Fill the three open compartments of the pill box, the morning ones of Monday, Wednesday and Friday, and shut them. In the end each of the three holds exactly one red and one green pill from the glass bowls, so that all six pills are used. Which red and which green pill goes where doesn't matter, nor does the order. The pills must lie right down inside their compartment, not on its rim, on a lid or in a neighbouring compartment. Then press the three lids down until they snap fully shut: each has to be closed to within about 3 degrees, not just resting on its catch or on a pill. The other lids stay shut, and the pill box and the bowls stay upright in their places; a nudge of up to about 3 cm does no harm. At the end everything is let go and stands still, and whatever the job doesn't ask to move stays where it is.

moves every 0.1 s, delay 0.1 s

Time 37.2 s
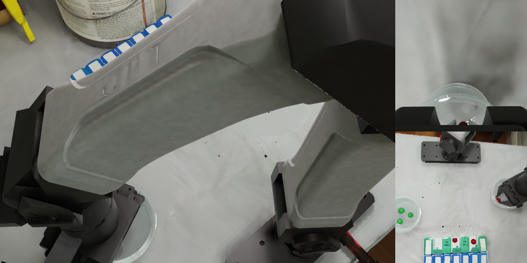C563 R476638291498600497408499539021

R506497499
R507497499499501497500
R507497498499501497500
R507497498499501497500
R506497498
R505497499
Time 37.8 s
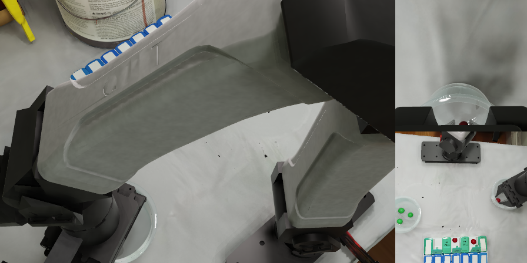C563 R476638291498600497408499539021

R505497498
R501497499
R496497499
R494497499
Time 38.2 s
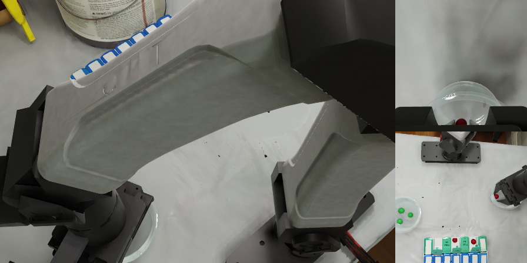C563 R479638291502600497408504540021

R493497499500500503500
R494497500
R494498500
R495498500
R495498500
